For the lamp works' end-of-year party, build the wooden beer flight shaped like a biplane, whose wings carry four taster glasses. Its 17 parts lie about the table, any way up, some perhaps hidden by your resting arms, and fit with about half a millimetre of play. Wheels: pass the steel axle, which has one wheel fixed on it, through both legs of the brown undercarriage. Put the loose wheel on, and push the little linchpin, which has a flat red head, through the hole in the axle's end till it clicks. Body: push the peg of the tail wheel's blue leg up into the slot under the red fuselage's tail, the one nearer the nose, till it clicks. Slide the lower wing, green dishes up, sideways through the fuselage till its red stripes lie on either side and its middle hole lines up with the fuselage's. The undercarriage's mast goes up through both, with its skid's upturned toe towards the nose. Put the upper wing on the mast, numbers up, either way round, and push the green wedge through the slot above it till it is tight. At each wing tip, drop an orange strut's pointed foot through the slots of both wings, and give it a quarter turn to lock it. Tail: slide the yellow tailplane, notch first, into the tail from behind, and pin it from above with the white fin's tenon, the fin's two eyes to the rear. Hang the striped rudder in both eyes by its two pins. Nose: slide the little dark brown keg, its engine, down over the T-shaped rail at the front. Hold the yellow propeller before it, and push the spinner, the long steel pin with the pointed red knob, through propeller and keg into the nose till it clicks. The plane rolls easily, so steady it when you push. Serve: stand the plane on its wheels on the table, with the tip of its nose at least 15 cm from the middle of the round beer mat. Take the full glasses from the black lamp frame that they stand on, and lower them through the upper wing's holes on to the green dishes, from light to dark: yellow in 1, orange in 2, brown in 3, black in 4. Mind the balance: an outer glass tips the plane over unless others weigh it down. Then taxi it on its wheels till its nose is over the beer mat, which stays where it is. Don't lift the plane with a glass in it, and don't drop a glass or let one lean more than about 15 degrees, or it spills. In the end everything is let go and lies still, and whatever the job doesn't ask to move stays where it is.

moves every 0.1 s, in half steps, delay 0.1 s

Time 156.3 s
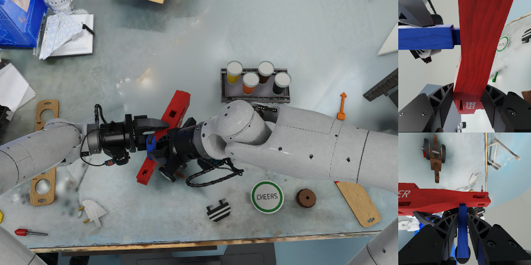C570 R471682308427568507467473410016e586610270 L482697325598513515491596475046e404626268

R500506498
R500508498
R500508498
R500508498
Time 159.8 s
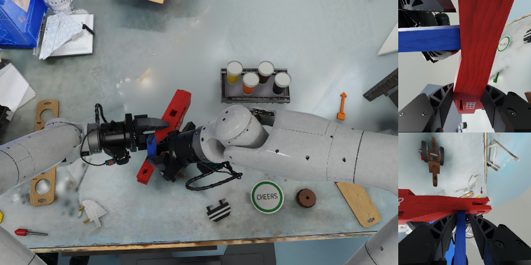C570 R471686306427568506467472410027e586611271 L482696325598512515492597475046e404626268

R514482505 L496506500
R518478503 L496506500
R518478503 L498506498
R518478503 L498506498
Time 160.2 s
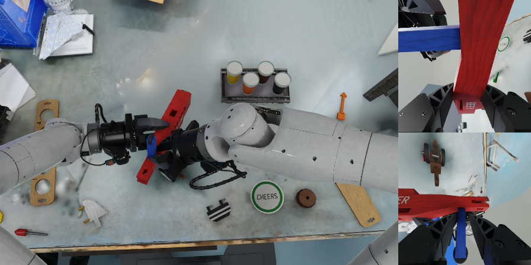C570 R473683306427568506467472410027e588611269 L482696325598512515492597475046e404626268

R518480503 L498506500
R520478501502502502533 L496506500
R522476502502502502533 L496506500
R514482503502500500519 L498506500
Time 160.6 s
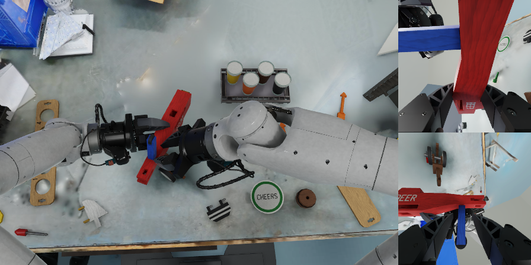C570 R477679306427568506467472410057e591611266 L482696325598512515492597475046e404626268

R506490504 L498506500
R502494504 L496506500
R502494504 L496506500
R502494504 L498506500
R502494504 L498506500
R502494504 L498506500
R502494504 L498506500
R500496504 L498506500
